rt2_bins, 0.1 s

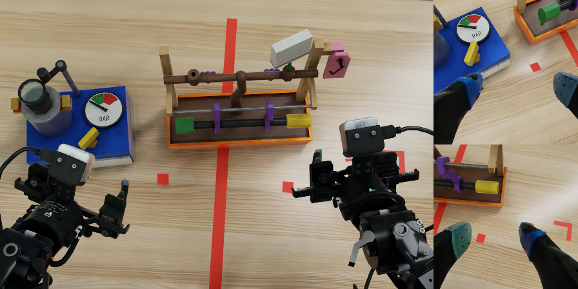R 309 -174 171, 73 16 -66, 21 -98 0, 45. L 261 168 149, 72 -26 -64, -33 -94 0, 73. Camera 54 -15 910, 33 2 -94, 6 -100 0

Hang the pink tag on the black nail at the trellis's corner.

0 126 128 127 128 128 129 131 128 128 128 128 128 128 56
